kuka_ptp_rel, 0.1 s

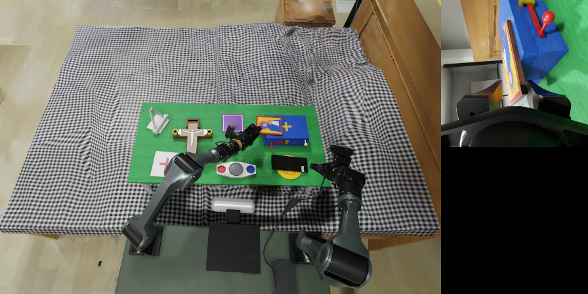R joints -20 67 -41 4 40 -6, 266 -381 459, 50 -14 -85, 27 96 0, 0. L joints -39 145 -91 11 -32 -98, 488 -133 350, 68 -69 -26, -18 19 -97, 33. Camera -138 21 1347, 47 1 -88, 5 -100 2

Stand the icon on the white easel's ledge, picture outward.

L: GRIP(32.2)
